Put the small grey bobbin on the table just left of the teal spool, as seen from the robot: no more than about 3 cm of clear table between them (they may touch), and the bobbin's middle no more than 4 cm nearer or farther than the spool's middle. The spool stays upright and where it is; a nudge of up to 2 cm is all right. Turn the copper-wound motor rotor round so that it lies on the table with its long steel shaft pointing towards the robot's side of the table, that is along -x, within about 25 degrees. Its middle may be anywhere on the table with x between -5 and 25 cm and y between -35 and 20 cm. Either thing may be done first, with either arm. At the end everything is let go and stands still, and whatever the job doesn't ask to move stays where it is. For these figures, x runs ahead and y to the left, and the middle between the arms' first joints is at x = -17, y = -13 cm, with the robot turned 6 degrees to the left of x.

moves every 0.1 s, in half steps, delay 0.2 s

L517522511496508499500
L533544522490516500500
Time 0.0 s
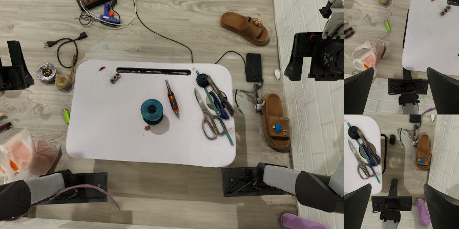C578 R586638308499587549600499503087 L409638301497589545600501506087

L545556530488520500500
L548560535488522500492
L548562535488522500492
L550564535486522501495
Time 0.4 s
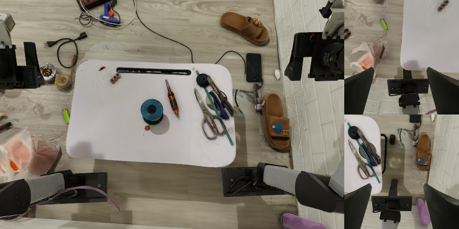C578 R586638308499587549600499503087 L414644304500592540600500499085

L535544521490516502500
L533544524490516502492
L539548529493518504492
L548562535489524504495
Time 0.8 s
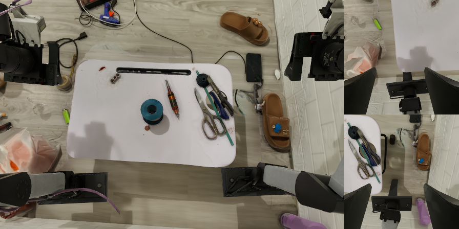C578 R586638308499587549600499503087 L421654309504595532599499488077

L535548521488518502500
L535546521490518502492
L541548528493520504492
L552560534489524504495
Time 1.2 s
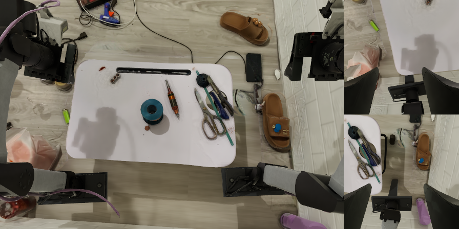C578 R586638308499587549600499503087 L427662313506596526598500479070

L535548523491518504500
L533548524491518504492
L539546529493520504492
L552560536489526504495
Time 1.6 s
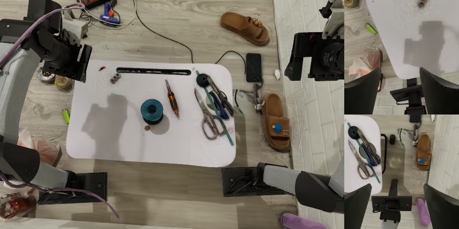C578 R586638308499587549600499503087 L433671317506598519595500469062

L539542531495518503500
L538532537498518502492
L542528544503520504492
L554544552499526504495
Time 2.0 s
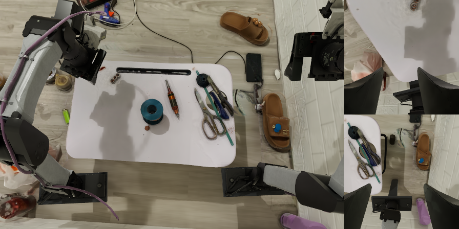C578 R586638308499587549600499503087 L439681319505599509591499460054

L543534538499520504500
L539536539499520504500
L540536545501520504500
L546544546499522504500
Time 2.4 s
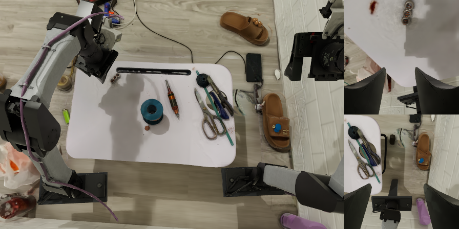C578 R586638308499587549600499503087 L446690324503600503586499450048

L540538535499520504500
L528532529500516502500
L520524527504512501500
L517524525504510501500
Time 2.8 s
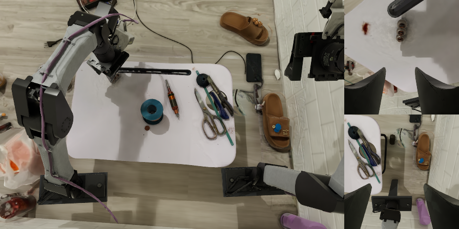C578 R586638308499587549600499503087 L451698328500600498581498442048

L517524523504510501500
L519522521504508501500
L517516521504508499500
L516514517504506499500
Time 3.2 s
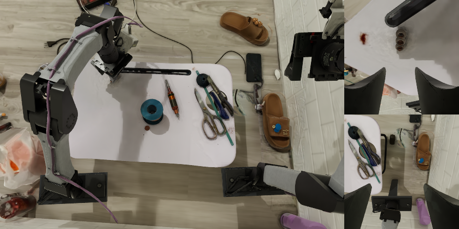C578 R586638308499587549600499503087 L451702329499600497579499439048

L516514519504506499500
L516514519504506499500
L516514519504508499500
L516506519506506499500
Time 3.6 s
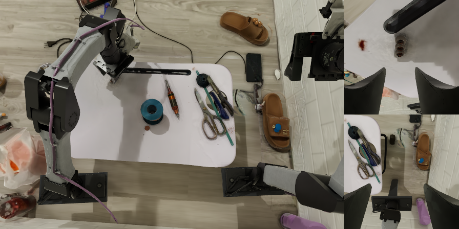C578 R586638308499587549600499503087 L452706329498600496578498438048

L514500520508504498500
L514496520508504498500
L513496516506504499500
L513496516506504499500
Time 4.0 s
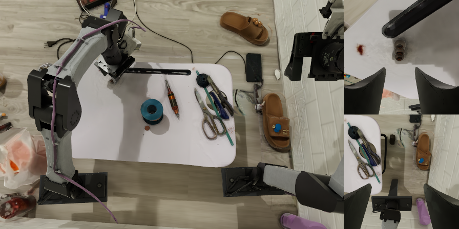C578 R586638308499587549600499503087 L452707329498600496578499437048

L513496516506504499500
L511496514
L506498509
L503500505
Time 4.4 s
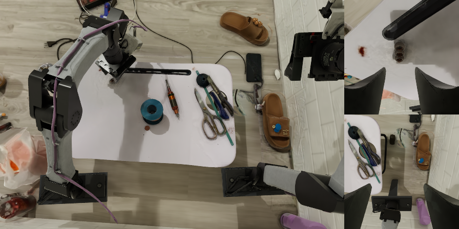C578 R586638308499587549600499503087 L453707331498600497577499436048

hold
hold
hold
hold
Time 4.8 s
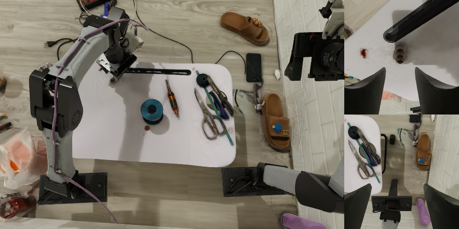C578 R586638308499587549600499503087 L454707331499600498576500435048

L500512502500506500500
L500522502500510500500
L500526500498512500500
L496528491494510501500
L495530487494506501500
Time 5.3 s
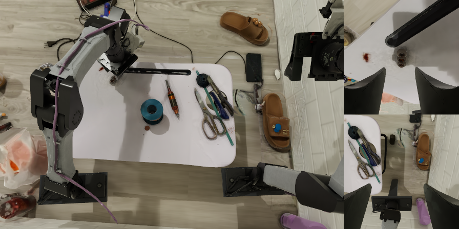C578 R586638308499587549600499503087 L455708333499600501575501433048

L495530485494502501500
L492528479493500504500
L491530477491500504500
L491532477490500502500
